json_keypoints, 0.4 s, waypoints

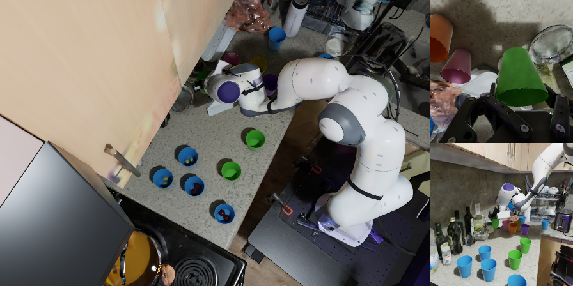R 703 -92 160, 51 -27 -82, 49 87 1, 78. Camera 285 389 1424, 17 -22 -96, -79 -61 0
{"arm": {"points": [642.1, -59.1, 258.2, 678.9, -134.7, 159.5, 727.0, -49.3, 160.7]}}

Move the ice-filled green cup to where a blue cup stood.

{"arm": {"points": [629.3, -59.2, 265.2, 674.6, -119.4, 167.3, 704.2, -68.6, 167.3]}}
